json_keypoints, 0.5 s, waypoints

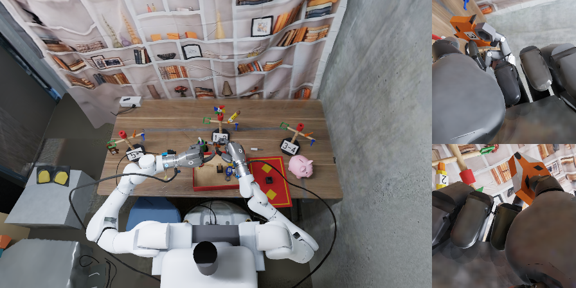R 479 -15 301, 49 76 -42, -86 35 -36, 12, tips -33 -153 230, -33 -172 229, -9 -140 134, 11 -142 126, 27 -153 114. L 429 45 345, 81 -39 -43, -19 -88 43, 69, tips -49 132 230, -48 211 230, -13 148 138, 9 151 137, 24 157 120. Camera -110 -33 1416, 47 2 -88, 0 -100 -2
{"right": {"points": [420.4, -106.5, 351.1, 492.6, -20.3, 306.4, 465.3, -9.1, 295.0], "thumb": [-32.9, -153.4, 230.3], "index": [-32.8, -171.6, 229.5], "middle": [-8.7, -140.2, 134.4], "ring": [11.1, -142.2, 126.1], "little": [27.2, -152.6, 113.7]}, "left": {"points": [331.9, 92.5, 397.2, 420.5, 6.3, 364.3, 437.7, 84.3, 325.9], "thumb": [-48.7, 131.5, 230.1], "index": [-48.5, 211.3, 230.0], "middle": [-13.1, 148.5, 138.4], "ring": [9.0, 150.5, 137.2], "little": [24.0, 157.3, 119.5]}}

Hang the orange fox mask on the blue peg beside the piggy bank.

{"right": {"points": [415.7, -227.1, 351.2, 491.0, -146.1, 303.7, 474.5, -136.8, 297.5], "thumb": [-33.1, -153.2, 230.5], "index": [-33.0, -172.2, 229.7]}, "left": {"points": [356.1, 173.1, 411.0, 443.0, 90.8, 368.2, 430.1, 149.9, 310.3], "thumb": [-47.9, 133.2, 230.1], "index": [-48.4, 211.1, 230.0]}}
